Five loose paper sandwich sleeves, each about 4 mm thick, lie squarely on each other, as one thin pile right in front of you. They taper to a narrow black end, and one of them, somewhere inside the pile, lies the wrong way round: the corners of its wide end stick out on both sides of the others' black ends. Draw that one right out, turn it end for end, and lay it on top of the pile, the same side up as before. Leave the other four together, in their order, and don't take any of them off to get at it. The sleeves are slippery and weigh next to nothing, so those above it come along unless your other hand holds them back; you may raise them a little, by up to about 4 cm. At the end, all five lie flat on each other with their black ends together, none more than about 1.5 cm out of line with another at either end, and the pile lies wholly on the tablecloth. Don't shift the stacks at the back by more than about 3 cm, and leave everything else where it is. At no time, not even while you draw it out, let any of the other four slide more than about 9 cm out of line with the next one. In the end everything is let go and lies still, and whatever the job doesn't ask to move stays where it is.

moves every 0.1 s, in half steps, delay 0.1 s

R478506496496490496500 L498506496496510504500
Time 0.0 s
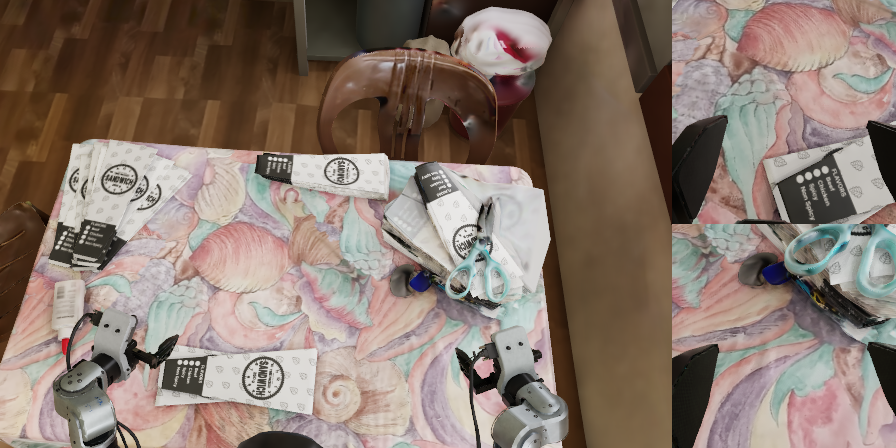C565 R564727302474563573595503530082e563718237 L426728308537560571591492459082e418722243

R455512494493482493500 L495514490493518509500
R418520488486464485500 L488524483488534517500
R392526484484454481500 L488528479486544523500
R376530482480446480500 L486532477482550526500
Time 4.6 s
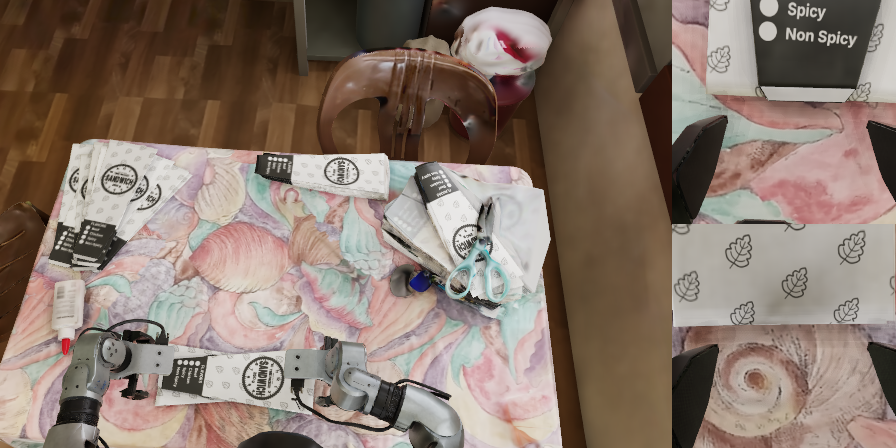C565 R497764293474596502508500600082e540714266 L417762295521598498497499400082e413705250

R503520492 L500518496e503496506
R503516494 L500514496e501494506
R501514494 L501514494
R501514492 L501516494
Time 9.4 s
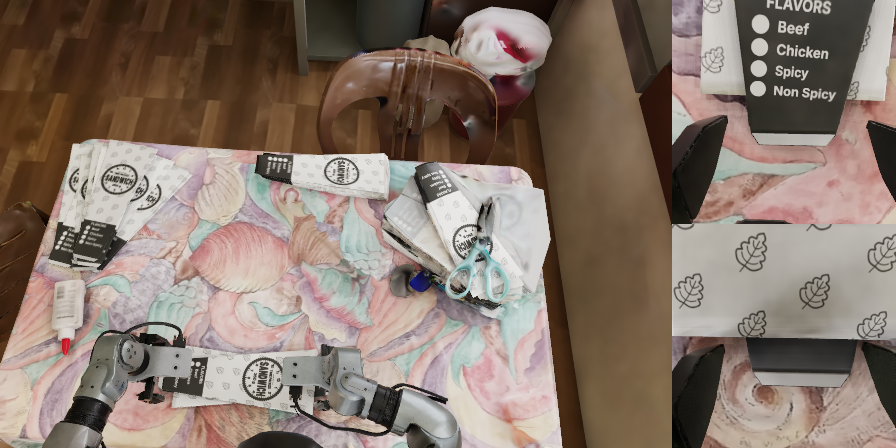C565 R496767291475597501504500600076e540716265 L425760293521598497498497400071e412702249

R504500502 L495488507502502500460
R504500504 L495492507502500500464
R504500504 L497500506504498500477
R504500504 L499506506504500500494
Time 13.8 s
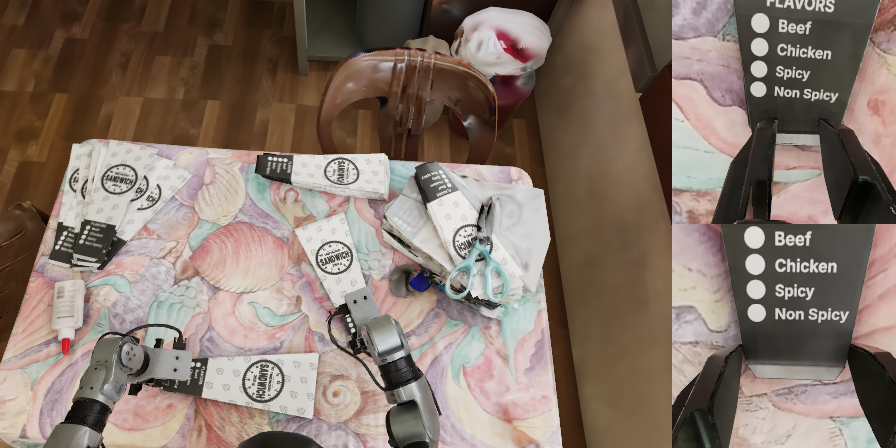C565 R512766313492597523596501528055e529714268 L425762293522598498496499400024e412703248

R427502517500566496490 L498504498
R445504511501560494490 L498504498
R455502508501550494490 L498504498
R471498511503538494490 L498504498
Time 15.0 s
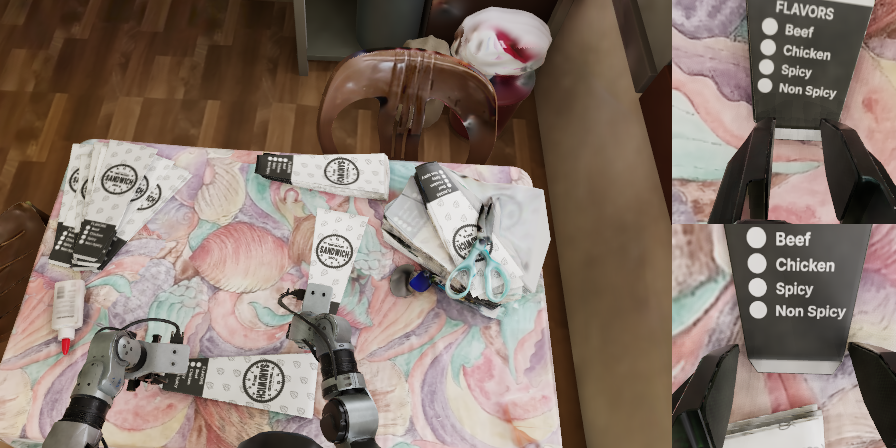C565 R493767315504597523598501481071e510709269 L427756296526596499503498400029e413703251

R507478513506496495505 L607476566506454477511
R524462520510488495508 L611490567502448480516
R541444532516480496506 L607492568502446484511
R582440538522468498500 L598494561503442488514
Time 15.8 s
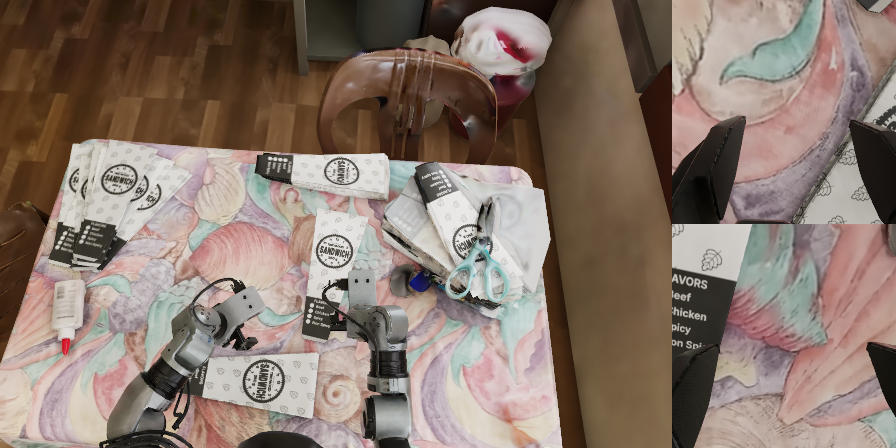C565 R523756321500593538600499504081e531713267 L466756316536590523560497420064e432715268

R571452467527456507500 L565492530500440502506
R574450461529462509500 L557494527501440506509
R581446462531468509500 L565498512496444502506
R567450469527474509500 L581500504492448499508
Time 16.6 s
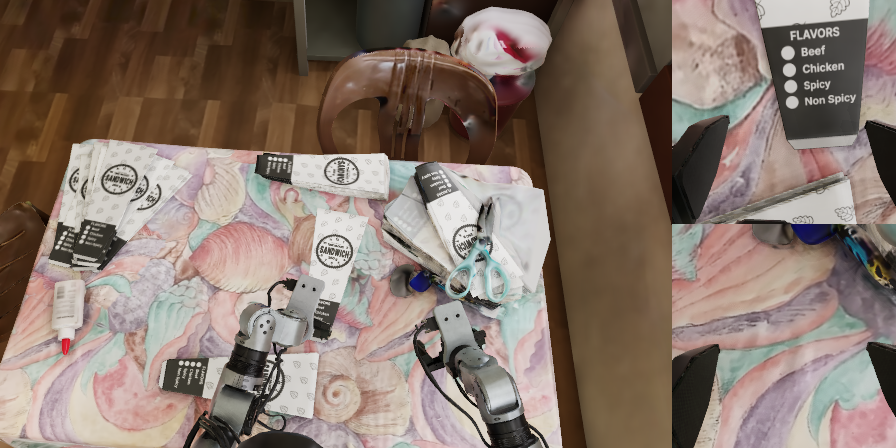C565 R549744309479581555595502532081e567705244 L490760320510594532596499472080e464719273

R515482507510500499500 L531502509496480502500
R507482511508500499500 L525494506500492500500
R511484509508502497500 L515488509
R513486509506502495500 L509484511508502501500
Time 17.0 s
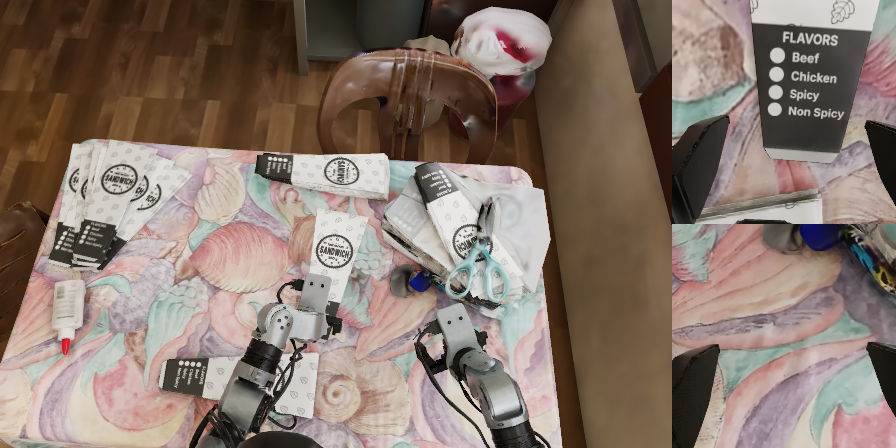C565 R550744309478579557594503533081e568704243 L493762320507595529598499481080e467716274

R513486509506502495500 L509484511508502501500
R509488507 L511484511508502499500
R506492503 L509484511508504499500
R504494502 L509486509506504499500
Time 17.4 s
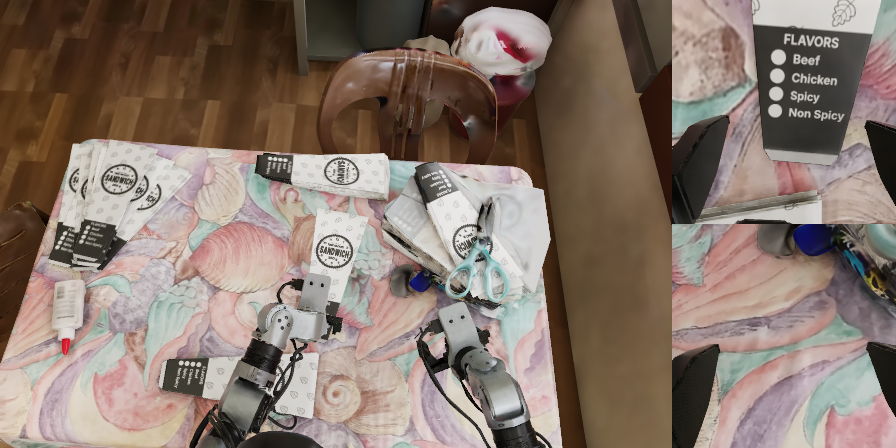C565 R551742310479579558594500533081e568703243 L493761320507595530598499481080e467716274

L507490505
L502494502
hold
hold
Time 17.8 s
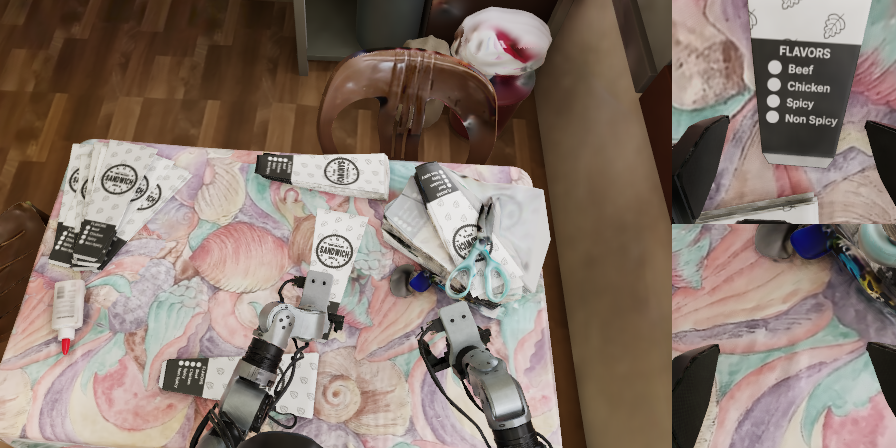C565 R551742310480578559594500533081e568703243 L494760321507594532598499480080e467715274

hold
hold
L502506500498500500500
L504512502496502500500
L504512502
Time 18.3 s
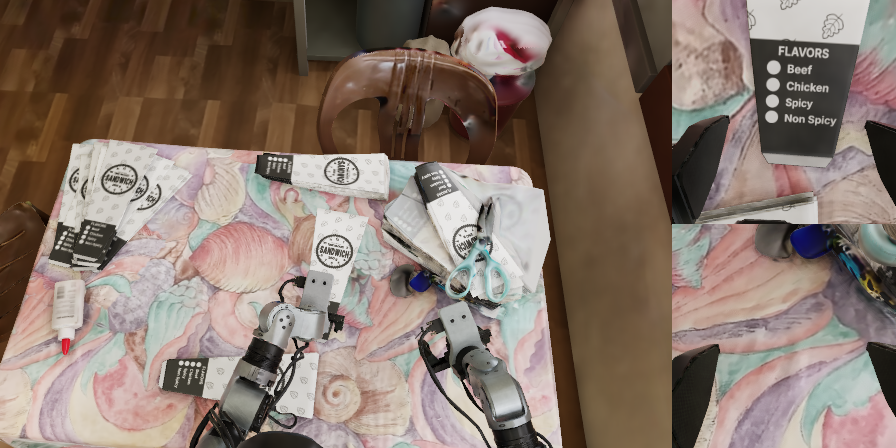C565 R551742310480578559594500533081e568703242 L495761321508595531598499479080e468715275

L502516502496502502500
L500518502496502502500
L498514502
L496516500
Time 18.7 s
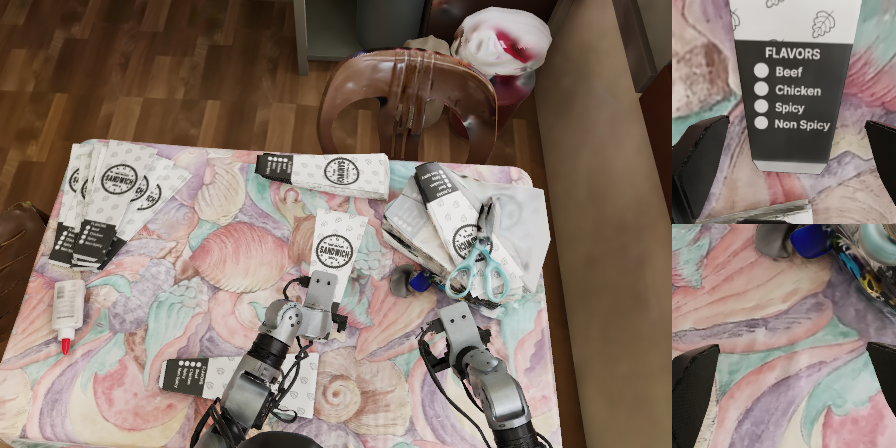C565 R551742310480578559594500533081e568703242 L496763321507595529597499477080e469712276

L498516502
L498512502
L496510502
L498508502
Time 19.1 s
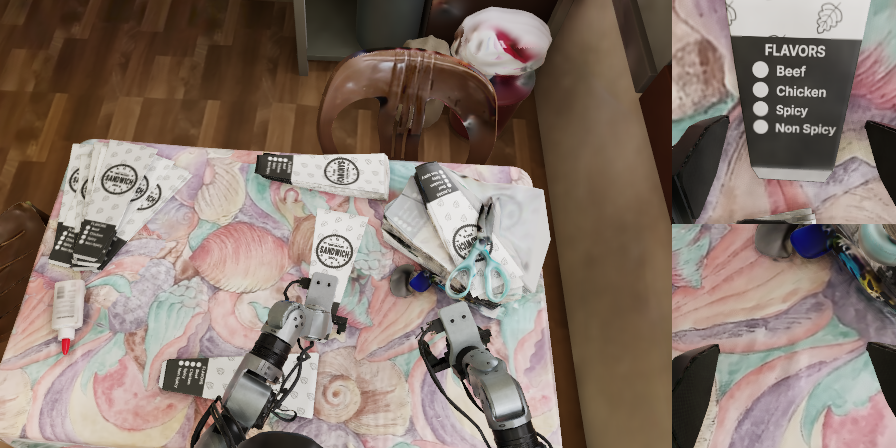C565 R551742310480578559594500533081e568703242 L496765321508595529597499477080e469711276

L496510500
L500500500
L500500500
hold
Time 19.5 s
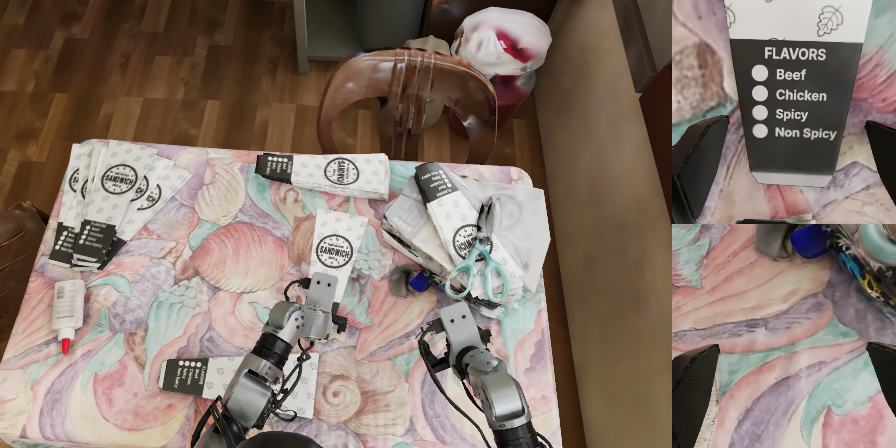C565 R551742310480578559594500533081e568703242 L496765321507595529597500477080e469711276

hold
L498500502500500500462
L498500500500500500462
L498500500500500500475
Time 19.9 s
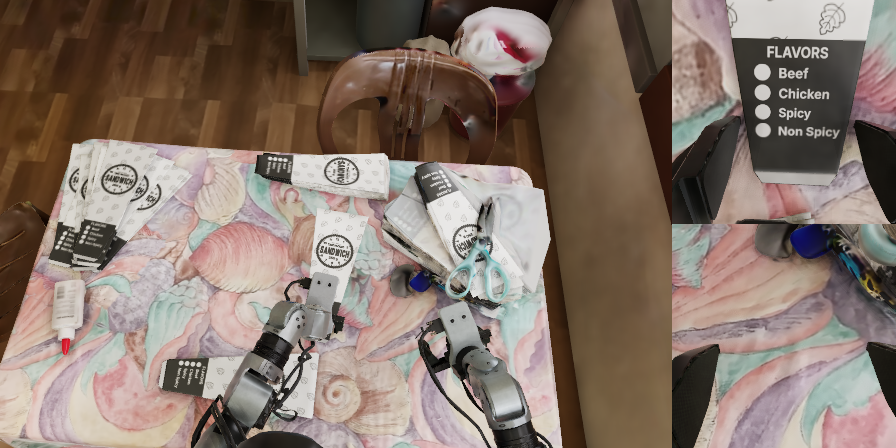C565 R551742310480578559594500533081e568703242 L496765321507595529597499477061e470711276

L498500500502500500482
L500500500500500500482
L500500500500500498482
L492486497504502498490
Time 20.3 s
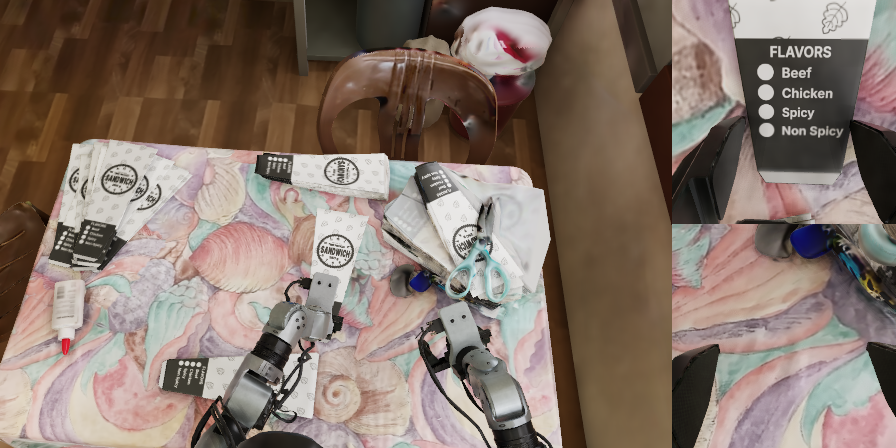C565 R551742310480578559594500533081e568703242 L496765321507595529597500477061e468713275

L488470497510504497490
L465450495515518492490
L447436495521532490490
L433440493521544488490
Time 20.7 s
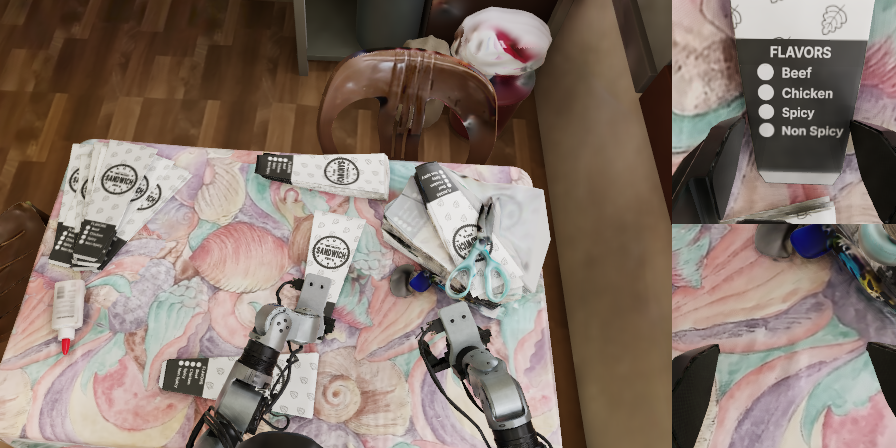C565 R551742310480578559594500533081e568703242 L488760321511593535596500471061e461718274

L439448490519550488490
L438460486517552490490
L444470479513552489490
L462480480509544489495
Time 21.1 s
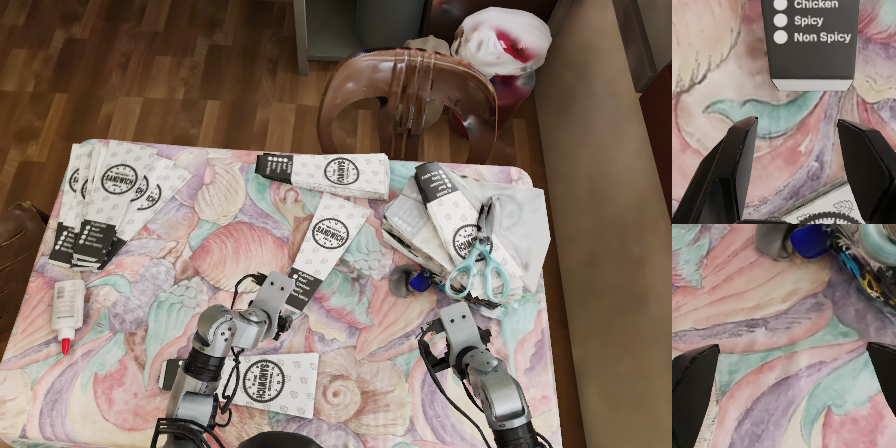C565 R551742310480578559594500533081e568703242 L473752320526588540584499446042e442717272

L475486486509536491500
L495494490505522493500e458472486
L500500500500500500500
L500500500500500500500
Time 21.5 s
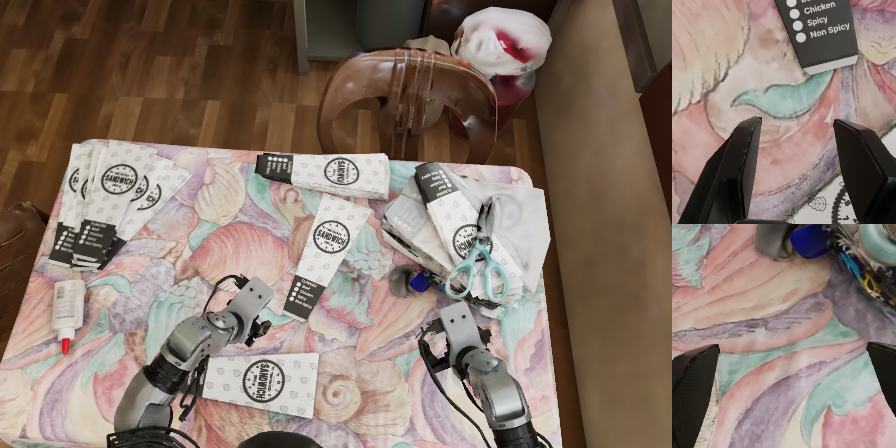C565 R551742310480578559594500533081e568703242 L469750319533586539576501435042e431712269

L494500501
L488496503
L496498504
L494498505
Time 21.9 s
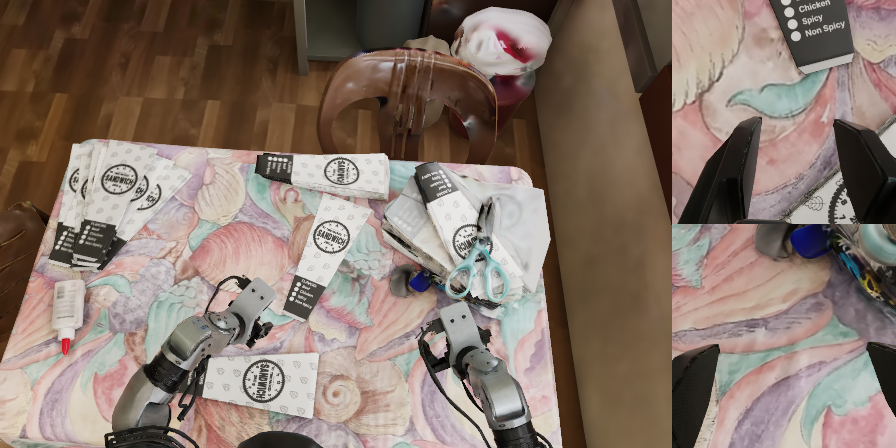C565 R551742310480578559594500533081e568703242 L469751318534586538575500434042e430711269

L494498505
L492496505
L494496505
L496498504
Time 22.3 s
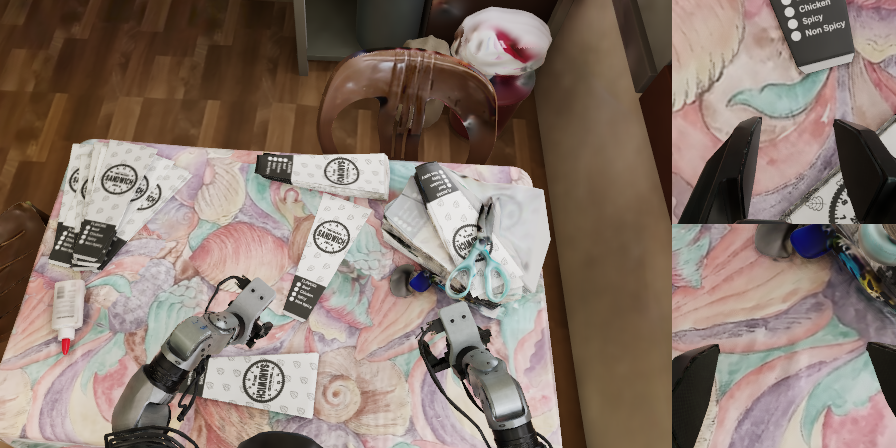C565 R551742310480578559594500533081e568703242 L469750319534586539576500434042e430711269

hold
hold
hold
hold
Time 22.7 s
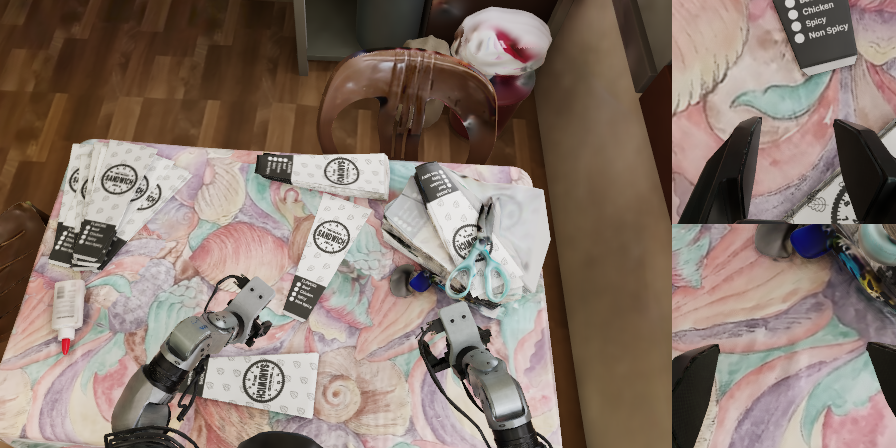C565 R551742310480578559594500533081e568703242 L468750319533586539576501435042e431712270

L513504505496492502526
L525508512494484503526
L548518519486472505527
L561526526482464506514
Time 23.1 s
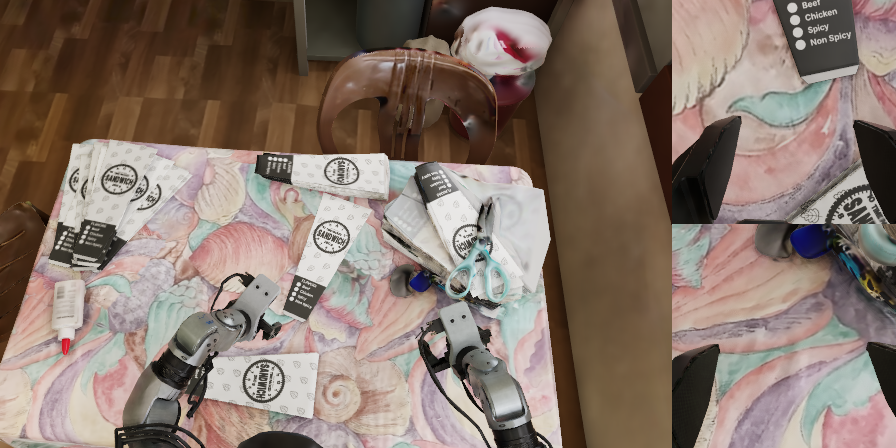C565 R551742310480578559594500533081e568703242 L472752322528587541581501442073e437713272

L556536523480466506508e588492534
L536544521483468508500e569482523
L526538516489478507500
L529532507490486505500
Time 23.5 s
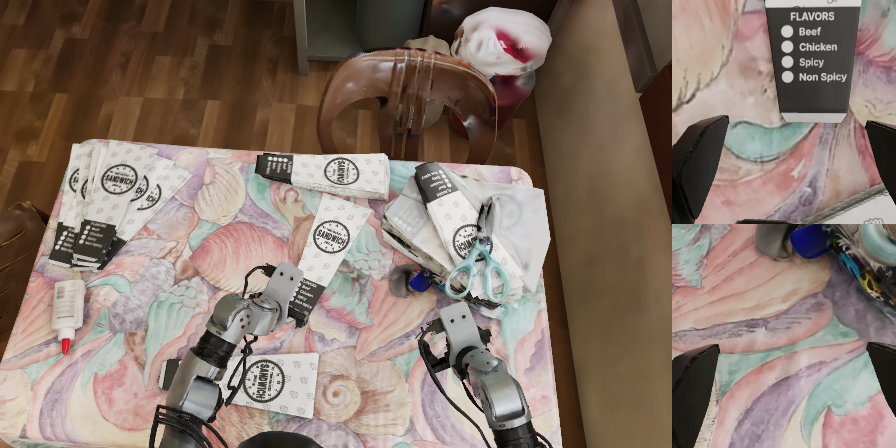C565 R551742310480578559594500533081e568703242 L482758326519592536591498458080e450712277

L511516505496494504500
L504506504
L504500502
L504498502
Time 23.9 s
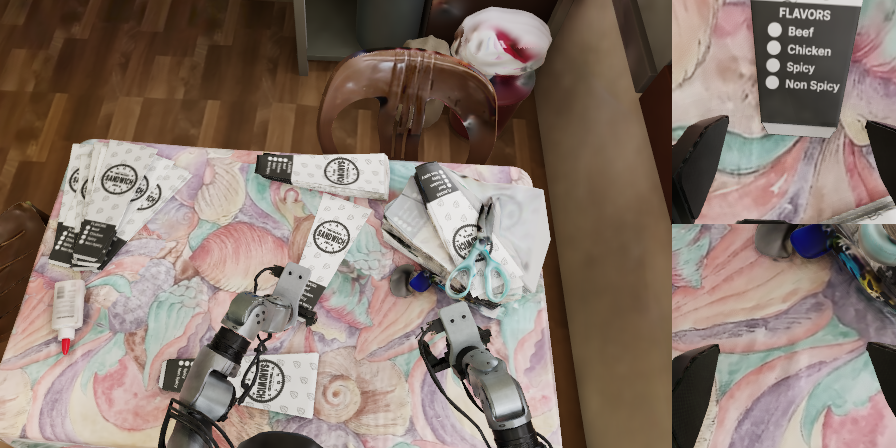C565 R551742310480578559594500533081e568703242 L483760326516593534592498462080e454712278

L506496501
L506496501
L506496499
L504498500
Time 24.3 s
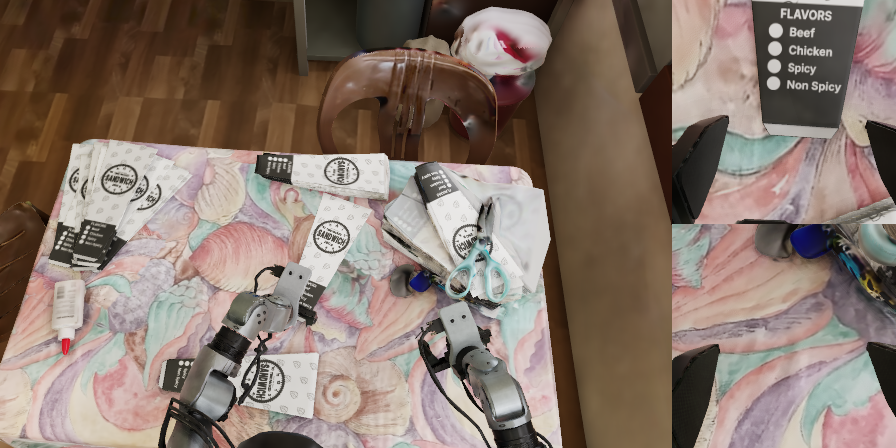C565 R551742310480578559594500533081e568703242 L483760326516593535592499461080e454711278

L504498500
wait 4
L504504502
L504510504496500502500
L505514508494498503500
L495514507496496504500
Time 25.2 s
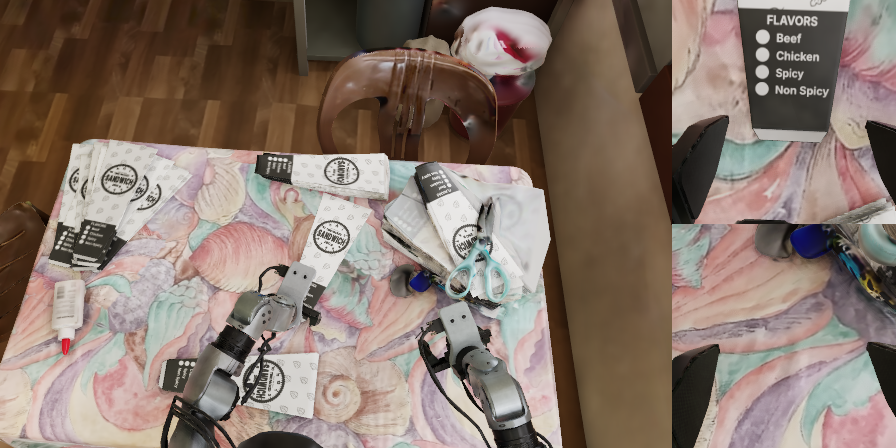C565 R551742310480578559594500533081e568703242 L485760327516593533591498459080e456710278

L492518505496496504493
L496518504496498502493
L492518505
L490514505
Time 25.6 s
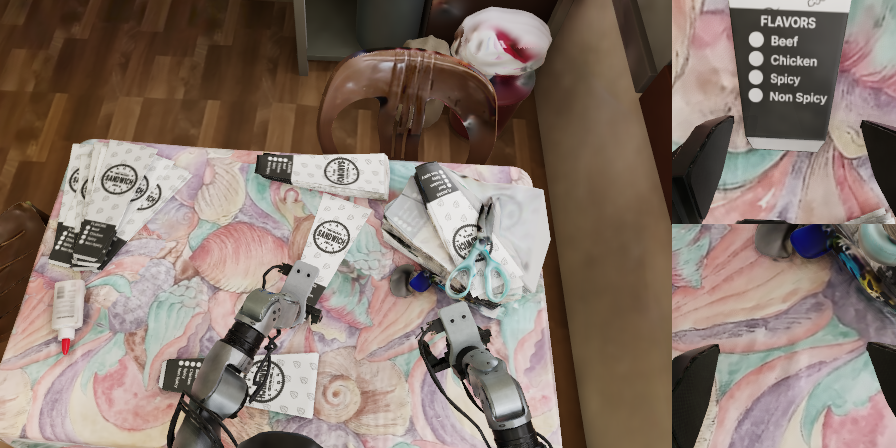C565 R551742310480578559594500533081e568703242 L486763327515594531592498460074e459708279

L490512503
L494510503
L494508503
L494510501
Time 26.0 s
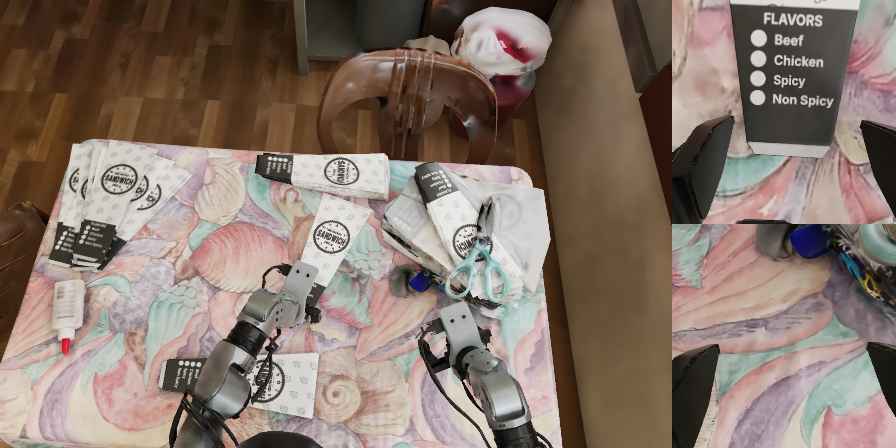C565 R551742310480578559594500533081e568703242 L486764327515594531592498461074e461708279

L494510501
L494512501
L492514499
L492514499
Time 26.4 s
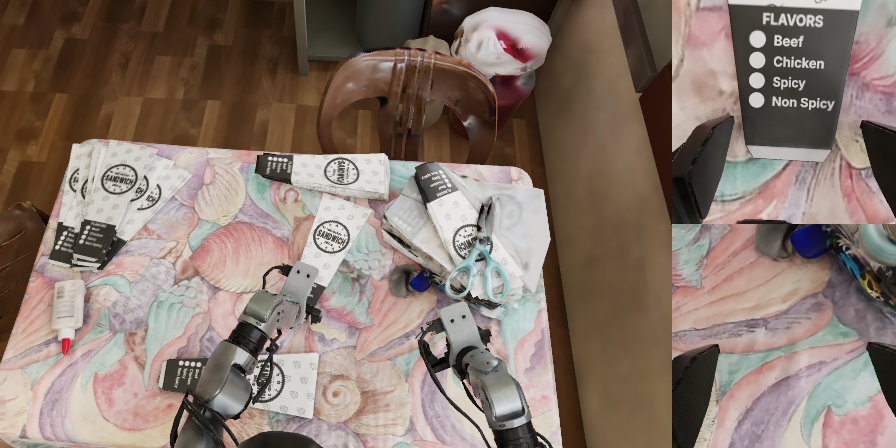C565 R551742310480578559594500533081e568703242 L486765328515594532592498460074e461708279

L492512499
L492514499
L500500500500500500500
L500500500
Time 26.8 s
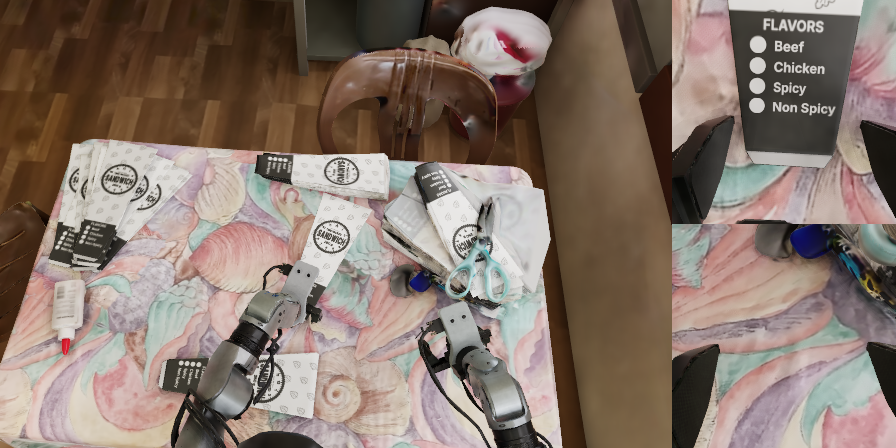C565 R551742310480578559594500533081e568703242 L486765329515593533592499460074e461708279

hold
L496502500
L496504498
L496508496
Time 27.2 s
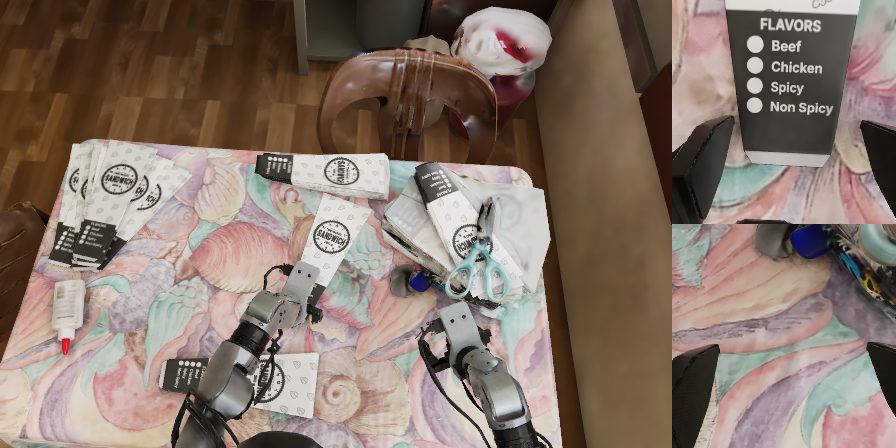C565 R551742310480578559594500533081e568703242 L486765328516593532592498460074e461708279

L498508496500500500468
L496506496498498498468
L498506496498498498481
L498506496498498498485
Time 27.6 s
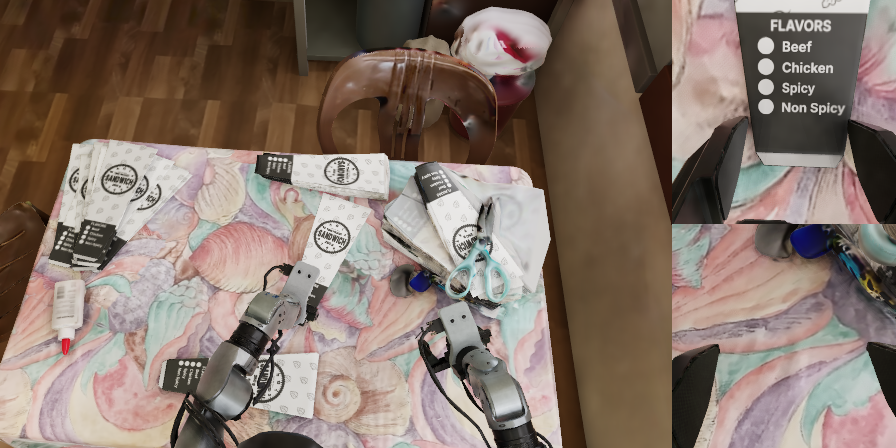C565 R551742310480578559594500533081e568703242 L486765329515593534592500460057e461708279

L498506496498500498485
L498506496498500498485
L498506496
L498506496
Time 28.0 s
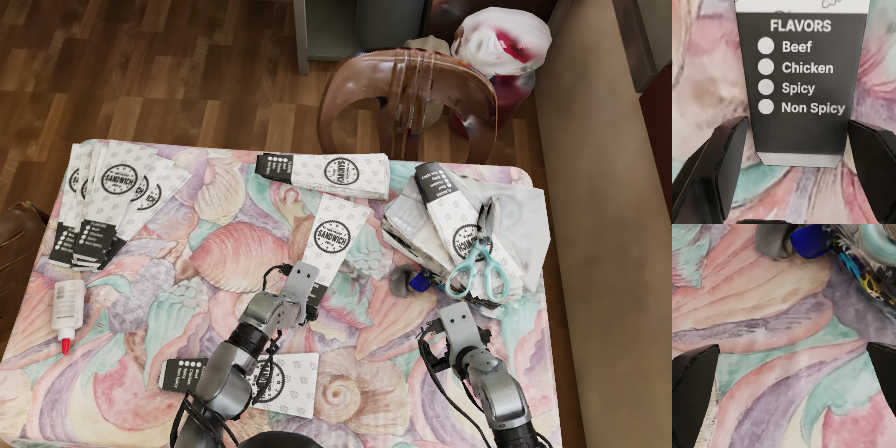C565 R551742310480578559594500533081e568703242 L486765329516593534592499460057e460709278

L498506496
L498506496
L498506496
L498506496
L498506496
L498506496
L495496494500500500490
L493488491504500500490
L488468483510506497490
L484450483515514492490
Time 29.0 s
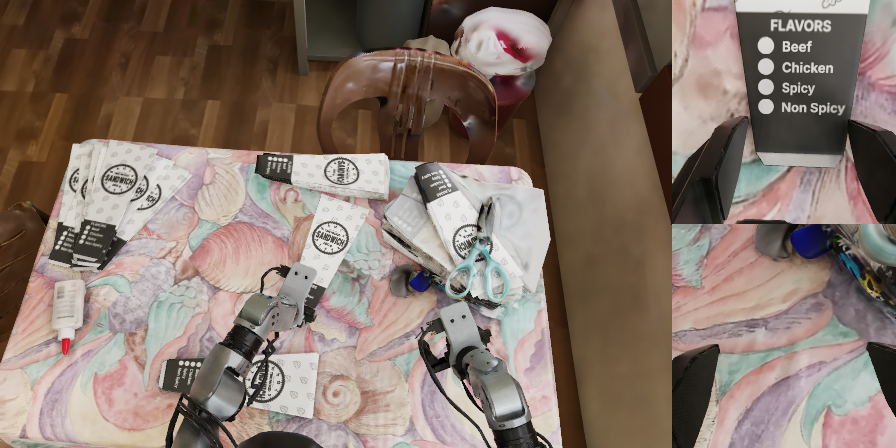C565 R551742310480578559594500533081e568703242 L483765326516593534592499460057e454711277

L474436484519528488490
L466434483521540486490
L455444476519546486490
L459452472517550486490
